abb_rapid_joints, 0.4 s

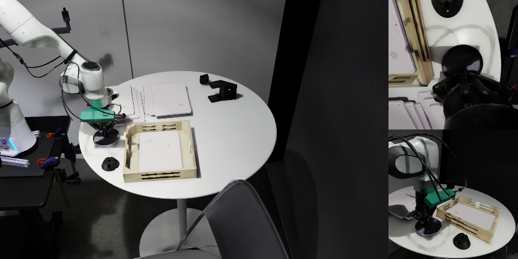R joints 6 -2 -14 -148 1 146 -101, 435 -64 16, -1 0 -100, -100 -3 1, 7. Camera 828 -1202 1006, 0 76 -65, 100 0 0
MoveAbsJ [5.5,-1.8,-13.9,-148.4,0.8,146.3,-100.7], vmax, fine, tool0;
g_MoveTo 7.1;

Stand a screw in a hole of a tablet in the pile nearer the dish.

MoveAbsJ [5.7,-1.6,-14.0,-148.4,1.0,146.6,-100.8], vmax, fine, tool0;
g_MoveTo 1.4;
